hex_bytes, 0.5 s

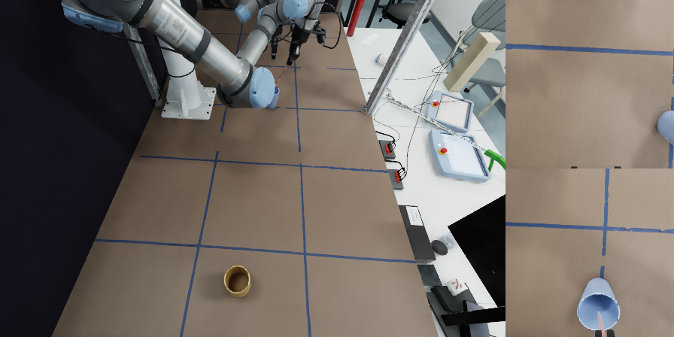R 175 643 1059, -23 97 2, -3 1 -100, 8. L 115 720 1250, -1 99 -10, -7 -10 -99, 36. Camera 913, 0 82 57, 100 0 0

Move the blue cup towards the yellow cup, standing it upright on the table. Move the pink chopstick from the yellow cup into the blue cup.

83880AAB8800800800FEC800800800800800800986
